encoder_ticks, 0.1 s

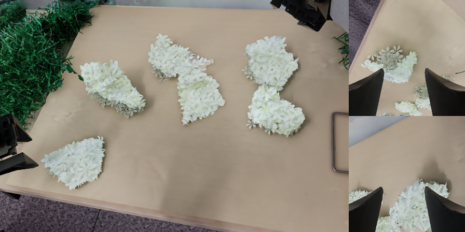R joints 7 133 121 -29 2 39, 608 -135 151, 75 6 -66, -34 -82 -46, 61. L joints 37 103 77 -58 -1 -80, 297 415 93, 9 9 -99, 89 45 12, 61. Camera 3 -9 692, 53 17 -83, 7 -99 -15
2130,3556,3419,1714,2069,2495,61,2469,3215,2930,1392,2035,1142,61

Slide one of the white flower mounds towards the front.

2130,3556,3419,1714,2069,2495,60,2460,3262,2914,1398,2034,1175,60
